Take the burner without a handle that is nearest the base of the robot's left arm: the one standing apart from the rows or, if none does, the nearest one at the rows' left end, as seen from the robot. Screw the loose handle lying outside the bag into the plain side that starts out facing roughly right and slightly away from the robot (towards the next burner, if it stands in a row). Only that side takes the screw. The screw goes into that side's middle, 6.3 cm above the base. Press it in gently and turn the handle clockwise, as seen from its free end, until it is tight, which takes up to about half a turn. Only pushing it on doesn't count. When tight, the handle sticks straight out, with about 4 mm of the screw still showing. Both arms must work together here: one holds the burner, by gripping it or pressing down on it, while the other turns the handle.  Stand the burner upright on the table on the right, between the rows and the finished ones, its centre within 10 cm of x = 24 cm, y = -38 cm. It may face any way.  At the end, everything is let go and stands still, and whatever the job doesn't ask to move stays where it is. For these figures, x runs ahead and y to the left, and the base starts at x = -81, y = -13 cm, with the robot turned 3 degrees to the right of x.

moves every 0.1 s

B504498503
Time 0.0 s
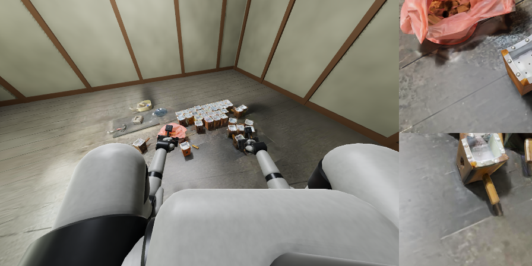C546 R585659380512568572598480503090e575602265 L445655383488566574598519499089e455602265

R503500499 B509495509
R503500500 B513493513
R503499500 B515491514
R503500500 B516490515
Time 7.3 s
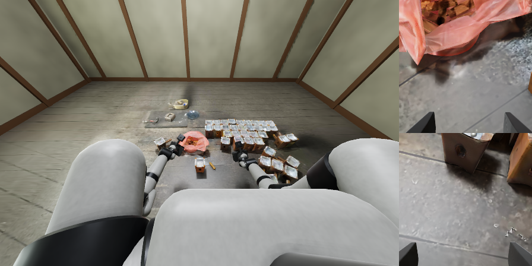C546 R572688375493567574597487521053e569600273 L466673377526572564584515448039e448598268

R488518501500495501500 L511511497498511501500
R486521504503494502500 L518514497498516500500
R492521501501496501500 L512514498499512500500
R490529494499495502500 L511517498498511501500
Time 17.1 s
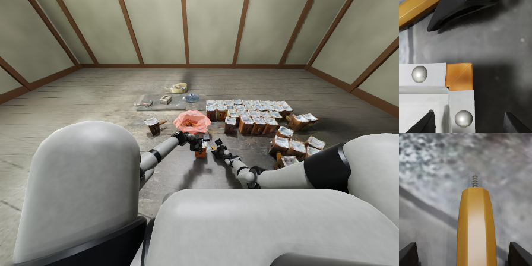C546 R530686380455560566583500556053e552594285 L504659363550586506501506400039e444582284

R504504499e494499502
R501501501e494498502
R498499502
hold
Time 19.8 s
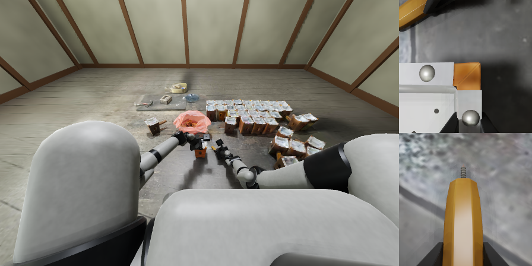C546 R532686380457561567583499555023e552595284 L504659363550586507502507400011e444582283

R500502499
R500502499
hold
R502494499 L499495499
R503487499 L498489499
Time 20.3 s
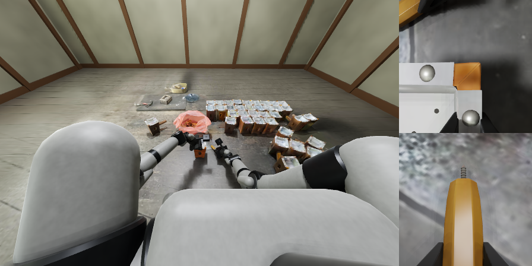C546 R531685381456561566583498556023e552596282 L504659363549587507501507400011e443582283

R507481497504499498490 L500478501
R514482497505498494490 L504469501
R511481503509496491490 L507465501500501498490
R509478512513494490490 L507464503501502498490
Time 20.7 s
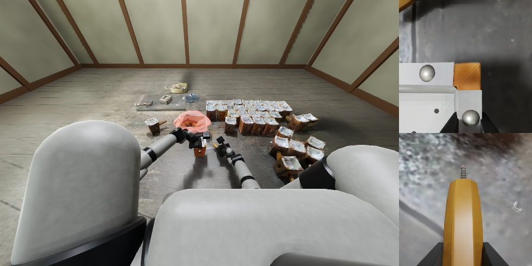C546 R534677381458558570580486559023e555603270 L503650361549587506501506400011e438579282

R510477516515493489490e517498503 L508466501501503499490
R512476518515493488490 L508467500500503499490
R513473520516493488490 L510467500500503498490
R512476518515493488490 L509467501
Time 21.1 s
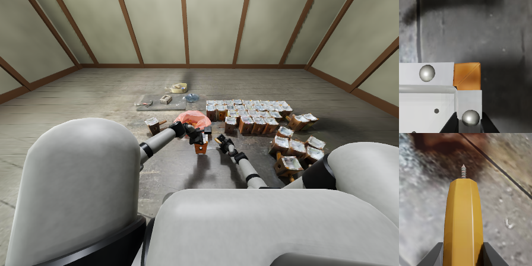C546 R538669387460550577571464561022e560602271 L505640360550587504498506400011e435575283

R510478516515493488490 L509466500501503499490
R510477517515493488490 L509466499501503499490
R509475517515493489490 L509467500501503499490
R509474517515493489490 L509468500501503499490
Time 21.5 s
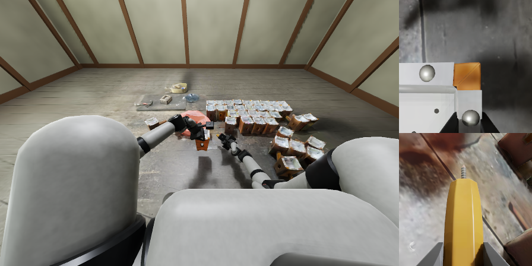C546 R542662392460542582557442558022e564599276 L507629359550586503495507400011e433571284

R511471508516493488490 L510471506500505499490
R514467500516493488490 L511473512500508498490
R515467489514493490490 L510479520501509498490
R514473479511494491490 L513481524501509497490
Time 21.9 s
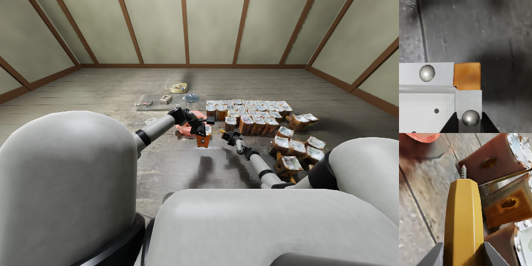C546 R548649393458531585541422548022e571599273 L508623361550587497486505401011e434568287

R510481478509495493490 L513483523501508498490
R509482477508495493490 L513484523502508498490
R509475478510495492490 L514483524502509497490
R508473480510495493490 L513483523501509497490
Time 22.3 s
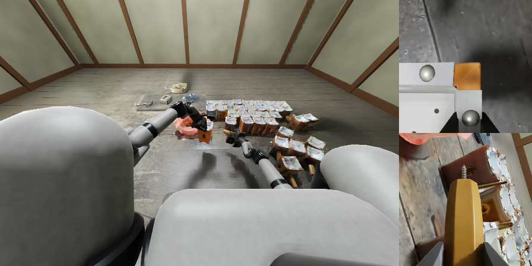C546 R553639383455525586527412539022e580601260 L510620370550586491474505403011e443566295

R508475480511495492490 L513482523501509498490
R507475480511495492490 L514483522501509498490
R505477483510495494490 L515483521502508497490
R495483490510496494490e510497492 L514484515502506497490e520482515
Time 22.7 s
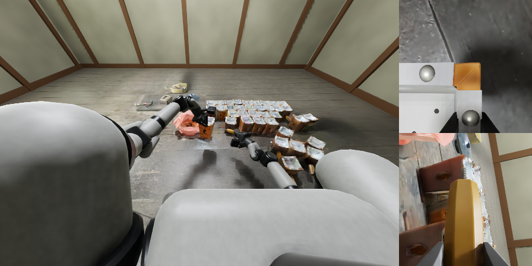C546 R556630377453518586515405528022e586601253 L512618378550586485465505407011e451562301

R487488497510498495490e503499498 L512487510501504498490e515482512
R484489500509498497490 L510487509501503498490
R489489501507499498490 L510487508502503498490
R491490504505500499490 L509488506502502498490
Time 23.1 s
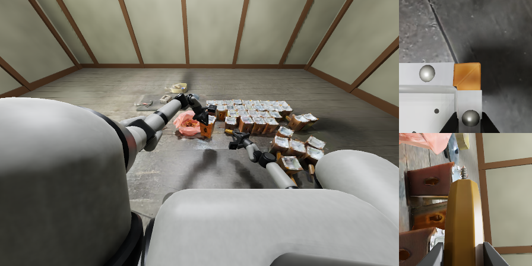C546 R553630375452514586508402520022e587600253 L513617380550585484462505408011e455558304

R489490505505500500490 L508490504
R489491505505500500490 L507491503e503489504
R491492506504500500490 L507491503e503487504
R491493506504500500490e488506503 L507489504
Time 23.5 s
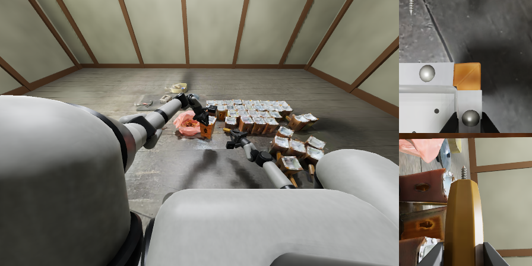C546 R549628377451511587506401515022e585601254 L513617379549586482461503408011e456556304

R494495505503500500490e488506502 L506489505
R496495502 L507491504
R497498499 L507492503
R498499499 L506492503
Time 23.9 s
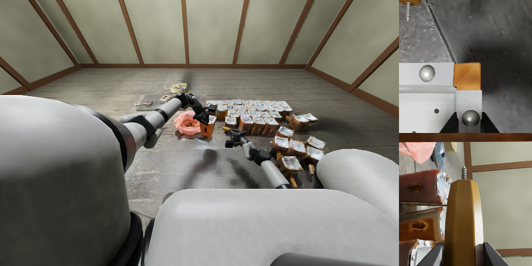C546 R548627378452509587506401513022e582602255 L513617380549586483461504408011e456556305

R498499499 L506492503
R498498499 L507492503
R498498500 L507492503
R498498500 L507492503
R498498499 L507492503
R498498499 L507492503
R498498500 L504493503
R498498500 L503496502
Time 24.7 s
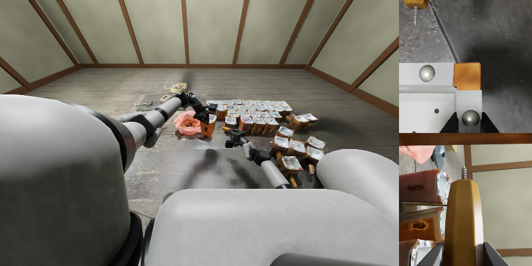C546 R548627378452509587506401514022e583602255 L514615380550585484461505408011e456555305

R498498499 L502498501
R498498499 L502499500
R498498500 L503498500
R498498500 L502499501
R498498500 L502499501
R498498499 L502499501
R498498499 L503499500
R498498500 L503499500
L502499500
R498498500 L502499501
R499498500 L502499501
R499498500 L502499500
L502499500
L502499501
L502499501 B503495495
L502499500 B506491490
L503499500 B509487485
L502499501 B510485483
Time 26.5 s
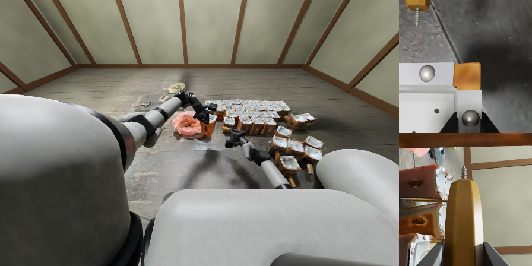C546 R548627378451509587506401513022e582602255 L514615380550585484461505408011e456555305

L502499501 B511484482
L502499500 B511484482
L503498500 B511484483
L502499501 B511484483
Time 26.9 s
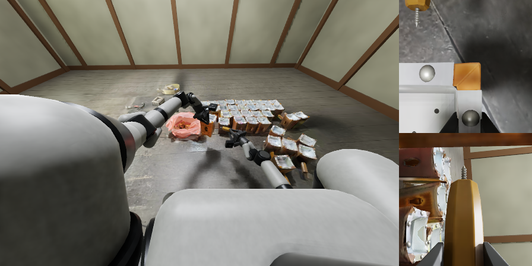C546 R548627378452509587506401513022e582602255 L514615380550585484461505408011e456555305

L502499501 B511484483
L502499500 B511484483
L503498500 B511484483
L502499501 B511484483
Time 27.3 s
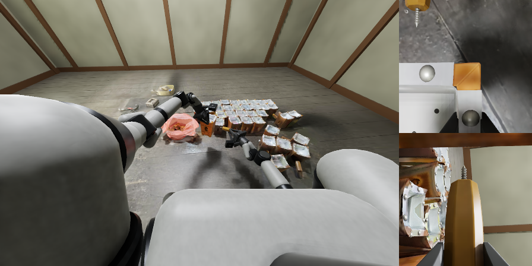C546 R548627378452509587506401513022e582602255 L514615380550585484461505408011e456555305

L502499501 B511484483
L502499500 B511484482
L502499500 B511484482
L502499501 B511484483
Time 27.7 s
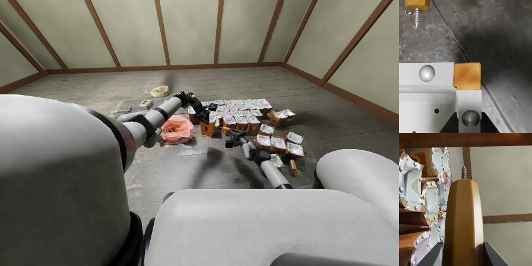C546 R548627378452509587506401513022e582602255 L514615380550585484461505408011e456555305

L502499501 B511484483
L502499500 B511484483
L503498500 B511484483
L502499501 B511484482
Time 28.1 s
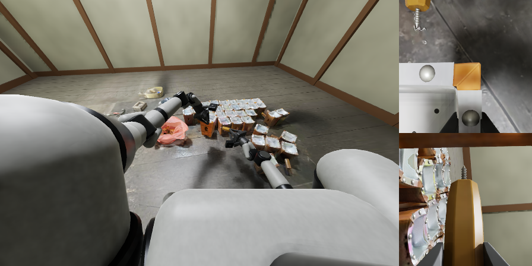C546 R548627378452509587506401513022e582602255 L514615380550585484461505408011e456555305

L502499501 B511485483
L502499500 B511485483
L502499500 B511485483
B511484483
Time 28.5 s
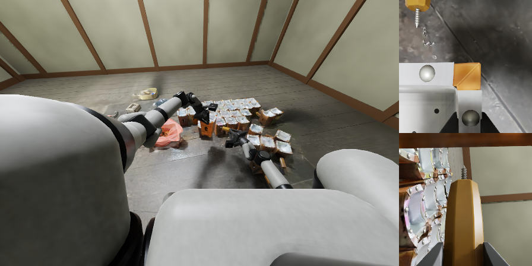C546 R548627378452509587506401513022e582602255 L514615380550585484461505408011e456555305

L502499501 B511484483
L502499501 B511484483
L502499500 B511484483
L502498500 B511484482
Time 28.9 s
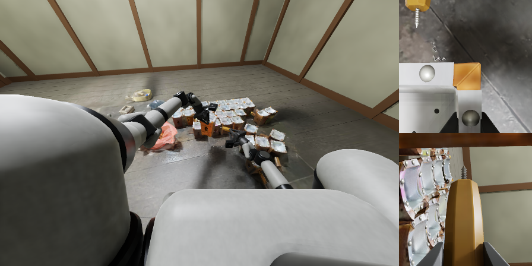C546 R548627378452509587506401513022e582602255 L514615380550585484461505408011e456555305

L502499501 B511484482
L502499501 B511484483
B512484483
L502499500 B512485483
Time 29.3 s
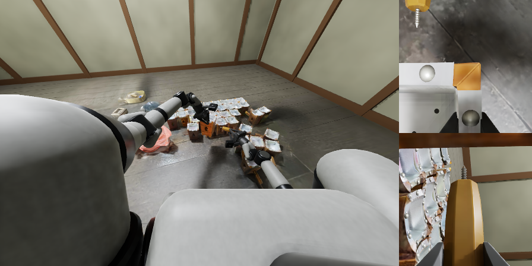C546 R548627378452509587506401513022e582602255 L514615380550585484461505408011e456555305

L502499500 B512485483
B511485483
L502499501 B511484483
L502499501 B508488488
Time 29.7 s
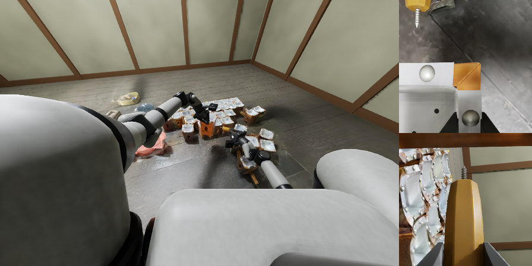C546 R548627378452509587506401513022e582602255 L514615380550585484461505408011e456555305

B505492493
B503496497
hold
hold
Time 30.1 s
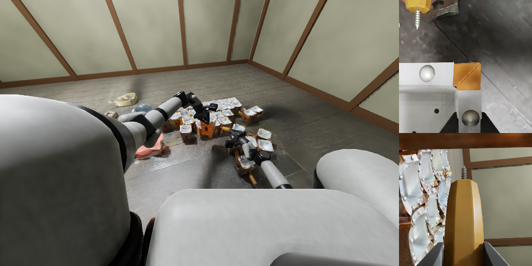C546 R548627378452509587506401513022e582602255 L514615380550585484461505408011e456555305

hold
hold
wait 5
R496504499
R493506498
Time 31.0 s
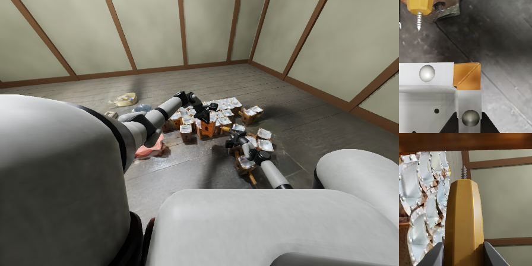C546 R548626378452508587506401513022e582602255 L514614380550585484461506408011e456555305

R487508499
R485510500
R491508501
R493503504e488505501
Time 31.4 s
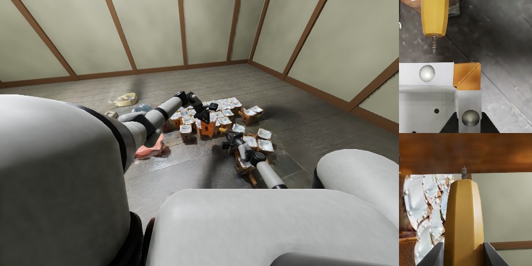C546 R543629377451508587507401513022e580603255 L515614380550585484461506408011e456555305

R493502505e487505502
R490502504
R493506501
R494506502
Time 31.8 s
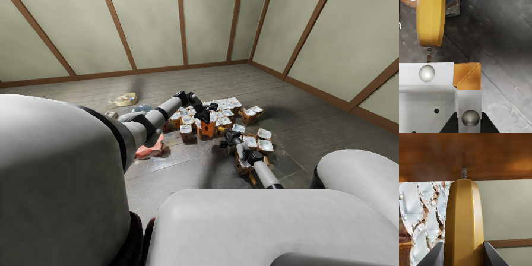C546 R541628379452507587507401512022e576604256 L515614380550585484461506408011e456555305

R493504503
R491504503
R494503504
R497502505e491503502
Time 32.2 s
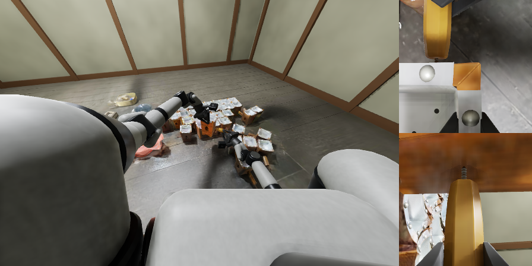C546 R538629379451507587507401513022e575605256 L514614381550585484461506408011e456555305

R497501505e490503502
R497501503
R496503500
R497504499
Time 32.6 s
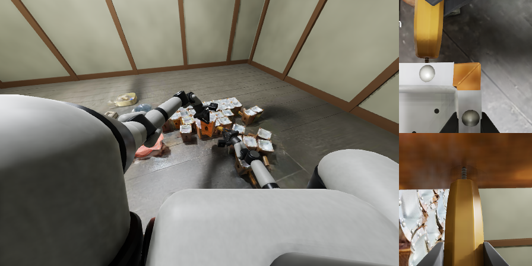C546 R538628381452507588507401512022e573605257 L514614381550585484461506408011e456555305

R497504499
R497504499
R497504499
R497503500
R498501500
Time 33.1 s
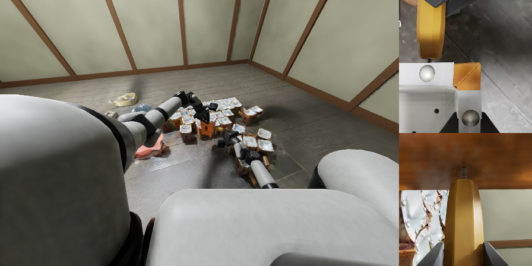C546 R538629380452508587507401513022e573605257 L514615381550585484461506408011e456555305

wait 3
R499501500
hold
R499501501
R498501501
hold
hold
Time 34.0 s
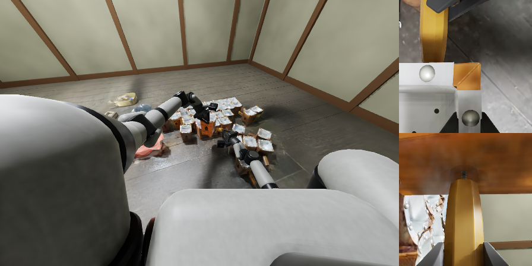C546 R537630380452508587507401513022e572605257 L514615381550585484461506408011e456555305

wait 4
R499500501
R498500502
R496500503
R495500503
R497500502
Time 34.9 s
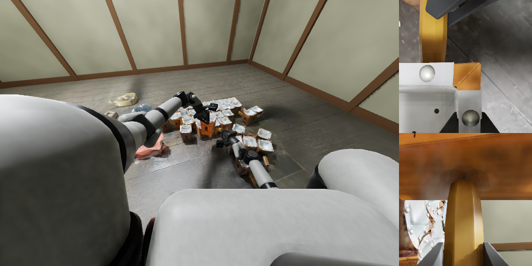C546 R535630381451509587506401514022e572605258 L514615381550585484461505408011e456555305

R499499502
R499499501
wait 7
R498500502
R497500502
R496500502
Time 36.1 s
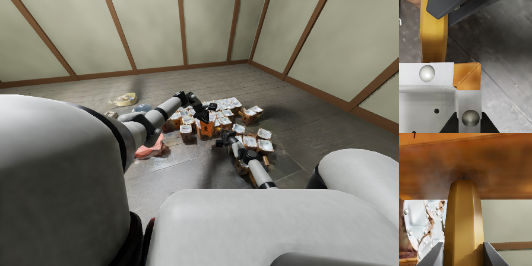C546 R535630381452509587507401513022e571605258 L513615381550585484461506408011e456555305

R496501502 L502501498
R496501502 L503501498
R497501502 L503500499
R498500501493500504490 L504499498
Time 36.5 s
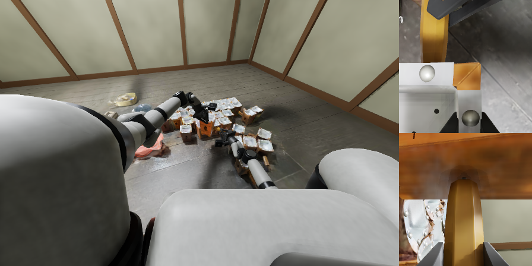C546 R534630382452510587508401515022e570605259 L513615381550585485462506408011e456555305

R498500501485500507490e493505493 L505500498
R499502500481500507490 L506499498
R500503498481500508490 L506499497
R501503498481500508490 L506500497
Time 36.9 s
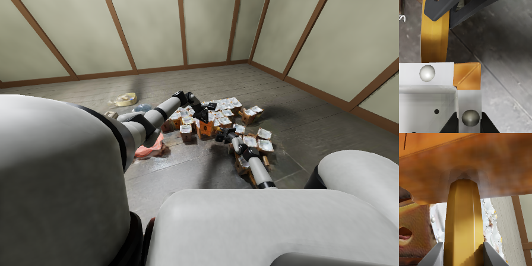C546 R533629383450526582517409539022e568606257 L513615382550585486463507407011e455555305

R500503498481500508490 L506500497
R500504498481500509490 L506500497
R500504498481500509490 L506500497
R500503498481500508490 L505500497
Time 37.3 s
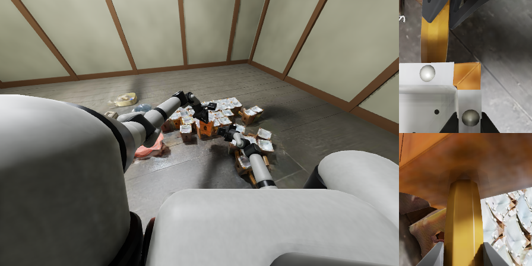C546 R533630383446540574527426561022e567606258 L513615382550585486463506407011e455555305

R500503498480500507490 L505499497
R500502499481500508490 L505499498
R500502499481499508490e502497511 L505499499
R500502499481499508490e503496513 L505499498
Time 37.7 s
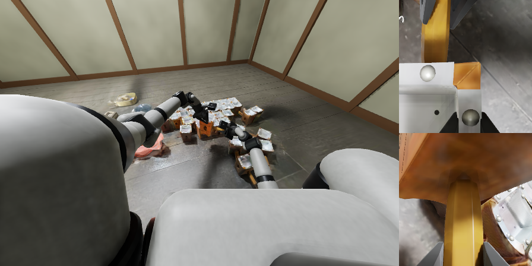C546 R533630383441551563534446577022e565606261 L513615382550585485463506407011e455555305

R500501499481499508490 L505499498
R500502499481500508490 L505499499
R499503499481500509490 L504499499
R499503499483500508490 L504500499
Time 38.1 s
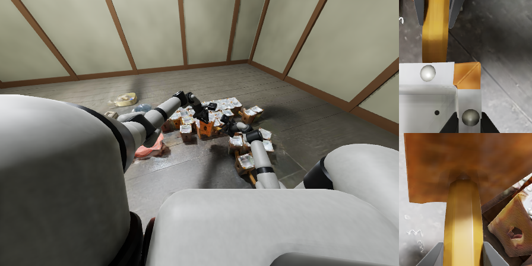C546 R533629383435559548538471588022e565603267 L513615381550585485462506408011e456555305

R499503499485499507490 L504500499
R499503499487499506490 L504500499
R499502499489500506490 L504500499
R499502499490500505490 L504500499
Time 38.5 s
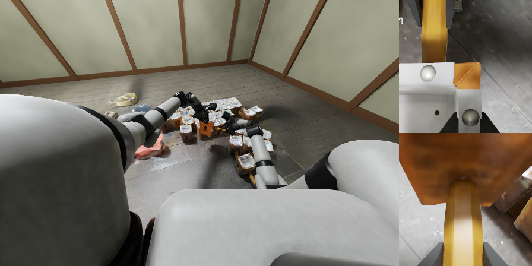C546 R533630383430562536540492591022e565601273 L513615381550585485462506408011e456555305

R499502499491500505490 L504500499
R499502499491500505490 L504500499
R499502498491500505490 L503500499
R498502499491500505490e509493509 L503499499
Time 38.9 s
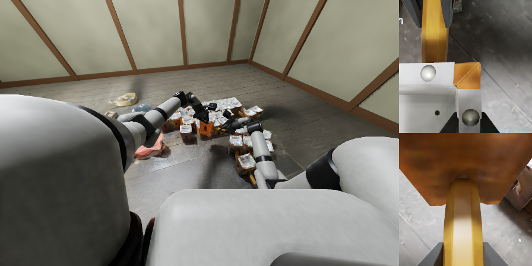C546 R533630383428563530540502592022e565599276 L513615381551585485462506408011e456555305

R500500500500500500490 L503499500
R500500500500500500490 L504499500
L504500499
L503500500
